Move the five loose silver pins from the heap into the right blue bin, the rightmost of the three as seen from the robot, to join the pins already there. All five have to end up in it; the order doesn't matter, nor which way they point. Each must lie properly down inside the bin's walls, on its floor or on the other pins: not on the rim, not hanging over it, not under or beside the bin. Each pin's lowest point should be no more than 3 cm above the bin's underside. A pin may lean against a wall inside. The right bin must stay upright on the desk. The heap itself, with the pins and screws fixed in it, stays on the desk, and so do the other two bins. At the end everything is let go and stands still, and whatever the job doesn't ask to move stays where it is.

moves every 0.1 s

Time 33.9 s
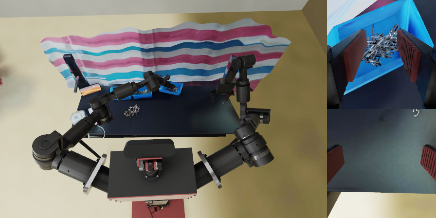C562 R590790417501600499600500505087e618757374 L515806458541583537576490436037e412732378

L488462493e477486516
L488470493e478489513
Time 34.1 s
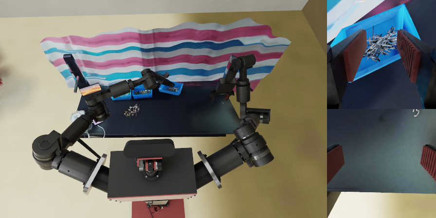C562 R590790417501600499600500505087e618757374 L513796456542583537576490436037e406729381

L488478493
L490487495
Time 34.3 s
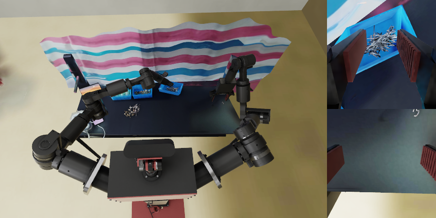C562 R590790417501600499600500505087e618757374 L511792454542583537576491436037e403728383

L494492497
L497496499
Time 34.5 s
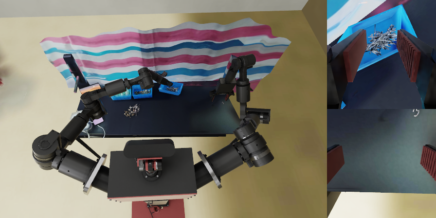C562 R590790417501600499600500505087e618757374 L510791454541583537576491436037e402728383

hold
hold
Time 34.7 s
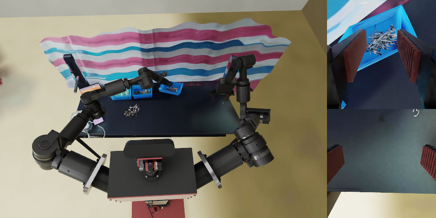C562 R590790417501600499600500505087e618757374 L509791454541583537576491436037e401728383

hold
hold
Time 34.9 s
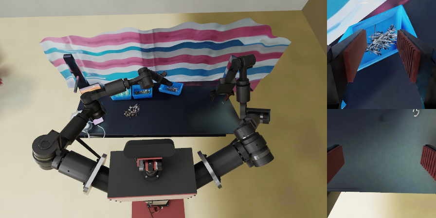C562 R590790417501600499600500505087e618757374 L509791454541583537576491436037e401728383

hold
hold
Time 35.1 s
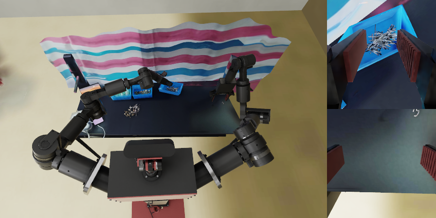C562 R590790417501600499600500505087e618757374 L509791454541583537576491436037e401728383

hold
hold
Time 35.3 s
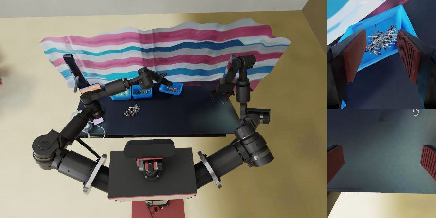C562 R590790417501600499600500505087e618757374 L509791454541583537576491436037e401728383

hold
hold
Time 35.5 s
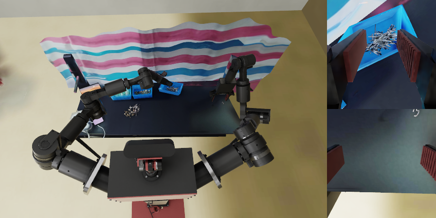C562 R590790417501600499600500505087e618757374 L509791454541583537576491436037e401728383

hold
hold
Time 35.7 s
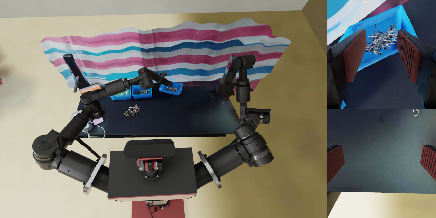C562 R590790417501600499600500505087e618757374 L509791454541583537576491436037e401728383

done
